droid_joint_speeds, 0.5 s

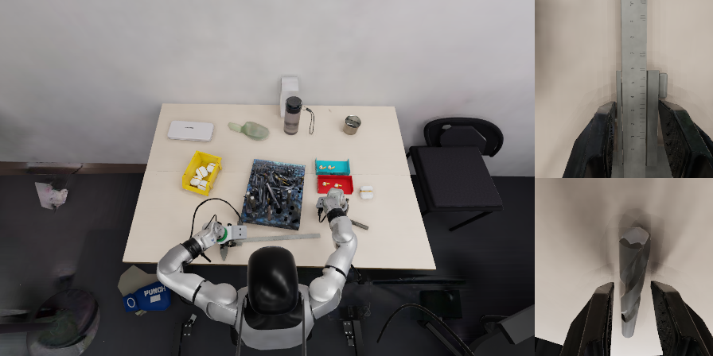R joints -83 -48 88 49 2 38 77, 311 -304 17, -16 -31 -94, 89 -45 0, 25. L joints -71 75 -75 -16 -33 31 -48, 241 132 13, 0 -37 -93, -100 1 0, 29. Camera -29 12 1076, 45 -2 -89, -6 -100 -1

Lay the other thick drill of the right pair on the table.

[-0.19, -0.69, -0.33, -1.01, 0.30, 0.43, 0.00, 0.58, 0.00, 0.00, 0.00, 0.00, 0.00, 0.00, 0.00, 1.00]
